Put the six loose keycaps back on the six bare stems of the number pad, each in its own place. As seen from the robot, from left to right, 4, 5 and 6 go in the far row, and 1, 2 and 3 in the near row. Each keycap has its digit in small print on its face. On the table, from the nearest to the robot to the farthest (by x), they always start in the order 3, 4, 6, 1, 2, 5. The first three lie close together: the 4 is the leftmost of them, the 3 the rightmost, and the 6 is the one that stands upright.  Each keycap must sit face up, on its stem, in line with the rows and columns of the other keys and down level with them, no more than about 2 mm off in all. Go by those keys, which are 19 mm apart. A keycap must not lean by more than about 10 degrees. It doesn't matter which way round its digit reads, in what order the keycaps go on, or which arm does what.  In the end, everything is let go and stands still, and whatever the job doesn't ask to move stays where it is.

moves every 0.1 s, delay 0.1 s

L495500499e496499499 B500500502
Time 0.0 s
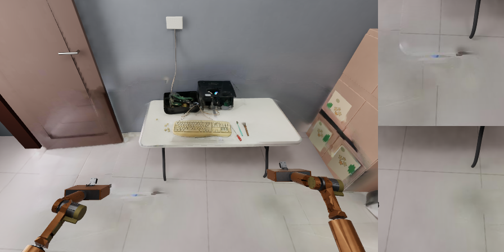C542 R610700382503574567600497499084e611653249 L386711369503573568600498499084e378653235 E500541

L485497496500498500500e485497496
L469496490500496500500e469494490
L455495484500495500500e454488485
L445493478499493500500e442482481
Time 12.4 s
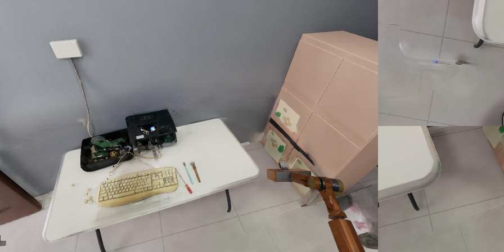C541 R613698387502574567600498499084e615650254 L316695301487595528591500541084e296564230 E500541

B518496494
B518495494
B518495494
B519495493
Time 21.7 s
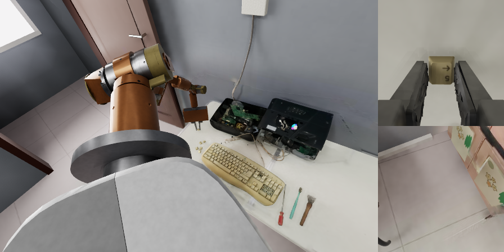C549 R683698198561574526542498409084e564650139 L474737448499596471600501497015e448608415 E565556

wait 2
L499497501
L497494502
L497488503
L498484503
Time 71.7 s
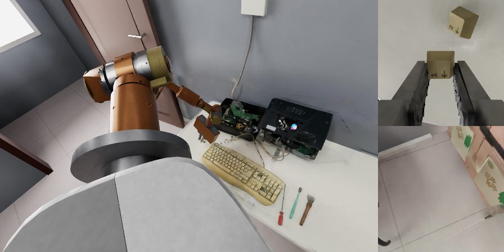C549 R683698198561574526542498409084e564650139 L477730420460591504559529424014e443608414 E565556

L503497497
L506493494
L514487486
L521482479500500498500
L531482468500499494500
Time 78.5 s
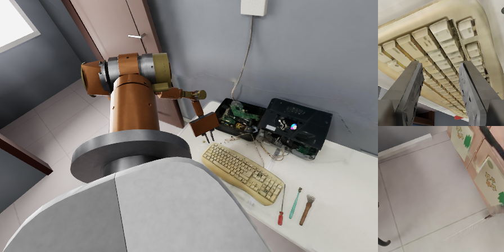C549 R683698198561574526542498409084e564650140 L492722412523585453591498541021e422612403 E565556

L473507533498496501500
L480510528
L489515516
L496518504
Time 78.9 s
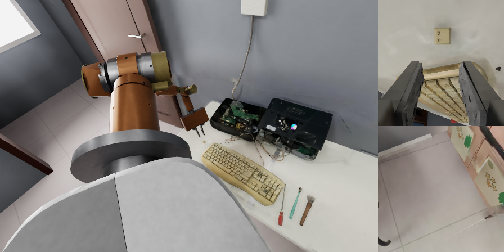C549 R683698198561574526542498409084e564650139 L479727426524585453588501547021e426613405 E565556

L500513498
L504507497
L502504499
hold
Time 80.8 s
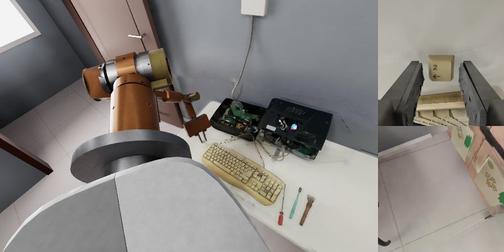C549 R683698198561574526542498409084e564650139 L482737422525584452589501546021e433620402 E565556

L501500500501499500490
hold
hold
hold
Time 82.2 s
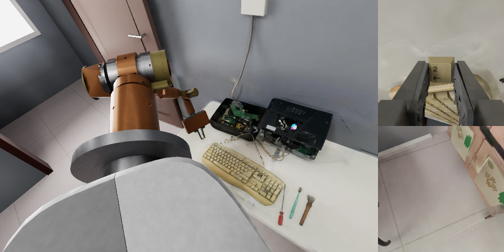C549 R683698198561574526542498409084e564650139 L481731424524585453589500546013e428616404 E565556

hold
L503495496
L506492493
L513486484502503500500
L520480475503507500500
L527481464507514499500
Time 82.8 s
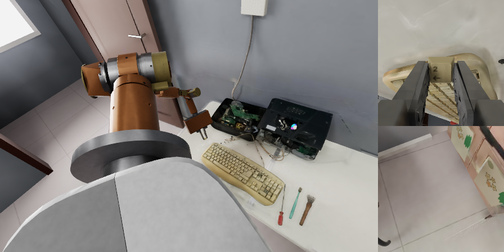C549 R683698198561574526542498409084e564650140 L486726418523585453590499543013e424613404 E565556

L534484456510519498500
L538490451512524497500
L540496450514527498500
L542498449515529498500
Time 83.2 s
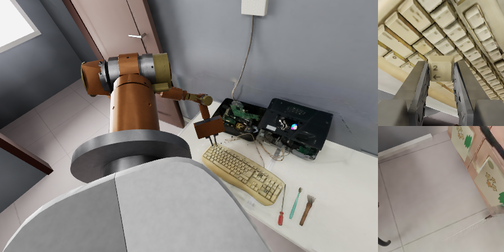C549 R683698198561574526542498409084e564650140 L500721399512592463599493513013e424611405 E565556

L544499449515531497500
L544500449515531497500
L545500450515530496500
L546499449514527496500
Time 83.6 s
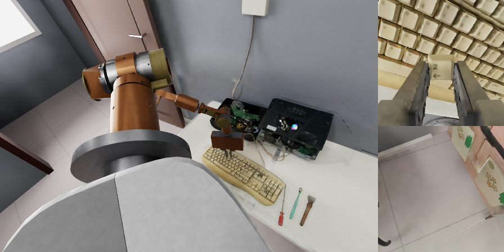C549 R683698198561574526542498409084e564650139 L518721377502598482594492466013e440619404 E565556

L546498449513525497500
L545498449509520498500
L544499451507515498500
L539501455504507499500
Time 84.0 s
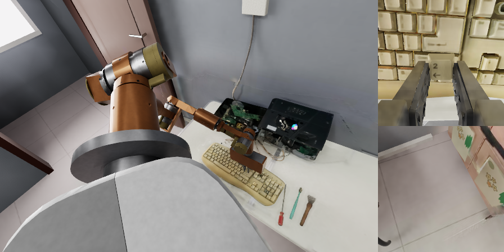C549 R683698198561574526542498409084e564650139 L537720355502600498576497435013e461630394 E565556

L534503460
L529507466
L524510472
L516512480
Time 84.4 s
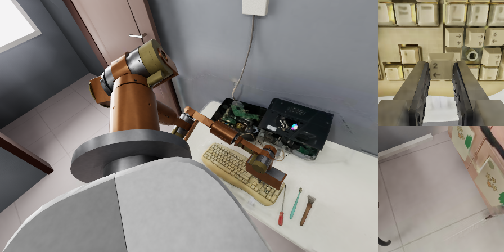C549 R683698198561574526542498409084e564650139 L550723339502600500574498433013e477637383 E565556

L512513486
L507510493
L503506497
L501503498
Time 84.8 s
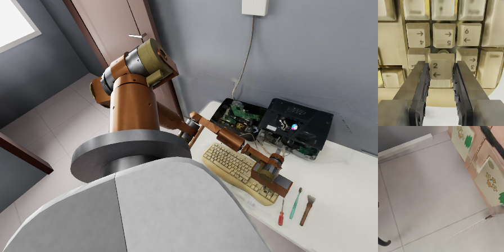C549 R683698198561574526542498409084e564650139 L554728334502600500574499433013e481639377 E565556

hold
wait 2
L500502500
L500504499
L499505499
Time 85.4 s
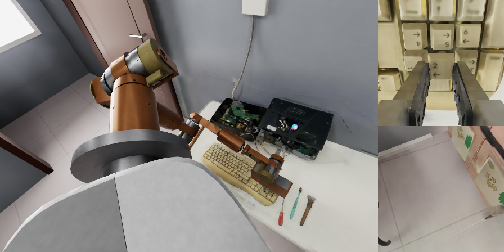C549 R683698198561574526542498409084e564650139 L554729334502600500574499433013e482639376 E565556

L499505498500501500500
L499504499
L500504499
L500503500
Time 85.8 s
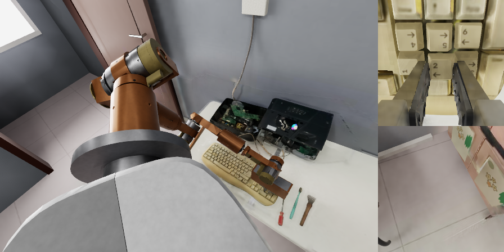C549 R683698198561574526542498409084e564650139 L554731334503600500574498432013e482639376 E565556

L500502500
L500502500
hold
hold
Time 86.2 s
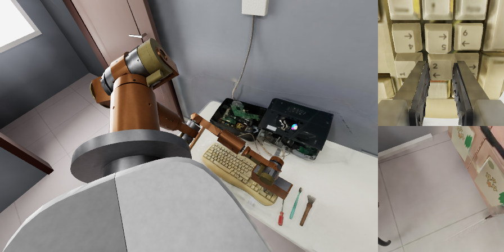C549 R683698198561574526542498409084e564650139 L554731334503600500574498432013e482639376 E565556

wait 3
L501499500
L502498500
L500498501
L497497502499499499500
L497497500
L498499501
hold
hold
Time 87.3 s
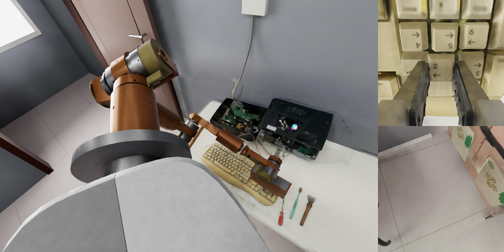C549 R683698198561574526542498409084e564650139 L554731334503600500574498433013e481639376 E565556

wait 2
L500500499
L501500496
L501501497
L500502498
L500502499
L500502500
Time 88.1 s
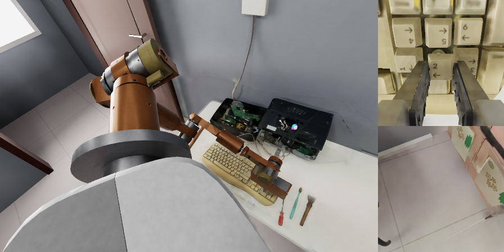C549 R683698198561574526542498409084e564650139 L554731333503600500574497433013e481640376 E565556

L500502501
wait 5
L500500500
L501499500
L501497501
L500496501500500502500
L499497501
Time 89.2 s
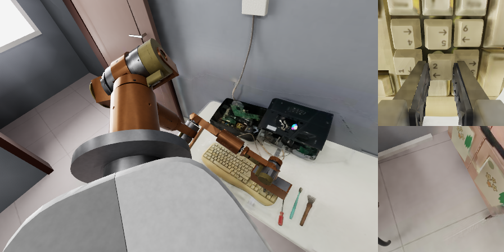C549 R683698198561574526542498409084e564650139 L553731333502600499574498433013e481640376 E565556

L500498500
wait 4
L501501500
L502502500
L501502500
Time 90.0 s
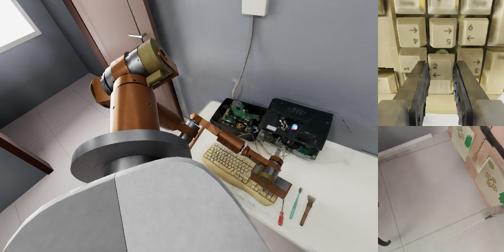C549 R683698198561574526542498409084e564650139 L553731334501600500574499433013e481639376 E565556

L500502500
hold
hold
hold
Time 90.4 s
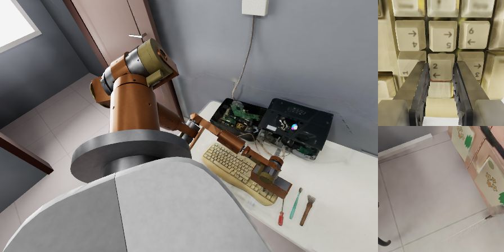C549 R683698198561574526542498409084e564650139 L554732334502600500574499433013e482639376 E565556

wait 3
L500501500500499500508
L500501500500499500508
hold
hold
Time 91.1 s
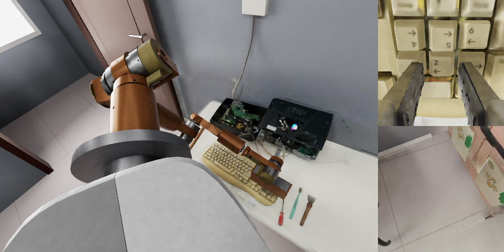C549 R683698198561574526542498409084e564650139 L554732334501600500574499433020e482640375 E565556

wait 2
L501496501501500500500
L501492502
L501487502500501501500
L502482503
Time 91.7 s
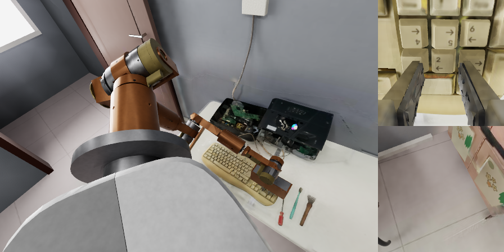C549 R683698198561574526542498409084e564650139 L553730334501600500574500433020e482639376 E565556

L507477507500500500510
L509474511500500500510
L510479511500500500512
L510484510500500500510
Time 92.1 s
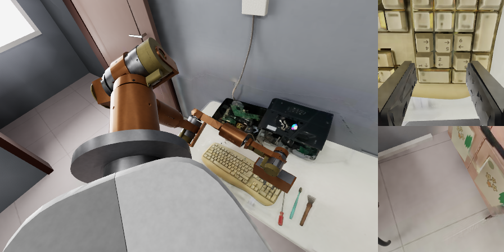C549 R683698198561574526542498409084e564650139 L556721337500600500574500433034e484637379 E565556

L507489507500500500511
L504494505500500500509
L502498502
hold
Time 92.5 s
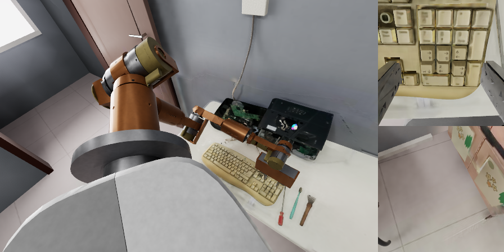C549 R683698198561574526542498409084e564650139 L559717340500600500574500433049e486636381 E565556

hold
hold
hold
hold
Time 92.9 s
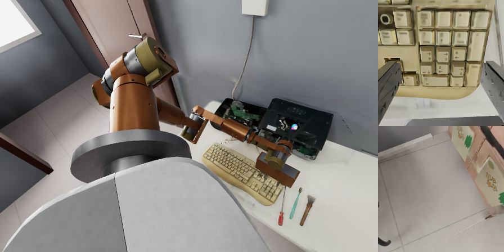C549 R683698198561574526542498409084e564650139 L559717340500600500574500433049e486635382 E565556

hold
hold
hold
hold
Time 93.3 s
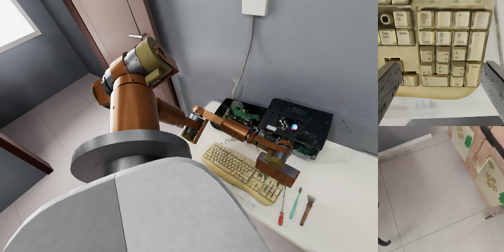C549 R683698198561574526542498409084e564650139 L559717340500600500574500433049e486635382 E565556

hold
hold
hold
hold
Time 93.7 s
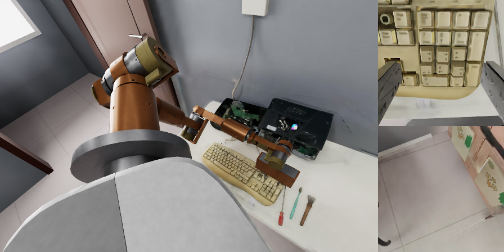C549 R683698198561574526542498409084e564650139 L559717340500600500574500433049e486635382 E565556

done
